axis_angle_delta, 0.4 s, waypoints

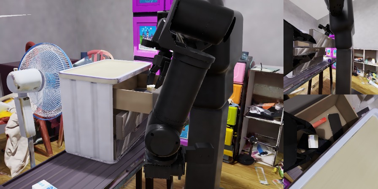R 208 95 267, 20 31 -93, 84 -54 0, 67. L 20 348 216, 43 -90 0, 0 0 -100, 34. Camera -286 998 540, 50 -82 -29, -85 -52 0

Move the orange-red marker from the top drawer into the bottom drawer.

right position: -0.8 1.4 2.7; rotation: 0.33 0.40 0.86 6.3; gripper: 3.1
left position: 0.0 0.0 0.0; rotation: 0.87 0.09 0.49 0.1; gripper: 3.4
